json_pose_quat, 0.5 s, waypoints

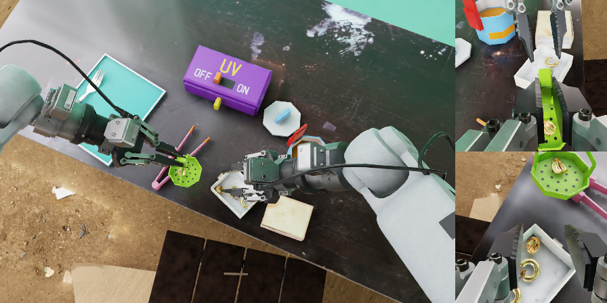R 541 86 76, -13 71 -69, 96 26 9, 36. L 543 173 122, 4 -85 -53, -100 -6 2, 9. Camera 368 34 863, 28 8 -96, 28 -96 0
{"right": {"position": [0.541, 0.086, 0.076], "rotation": [0.285, -0.543, -0.741, -0.273], "gripper": 0.036}, "left": {"position": [0.543, 0.173, 0.122], "rotation": [0.336, 0.640, -0.597, 0.348], "gripper": 0.009}}

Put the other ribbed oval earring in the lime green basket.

{"right": {"position": [0.542, 0.070, 0.039], "rotation": [0.261, -0.485, -0.794, -0.255]}, "left": {"position": [0.543, 0.173, 0.121], "gripper": 0.000}}
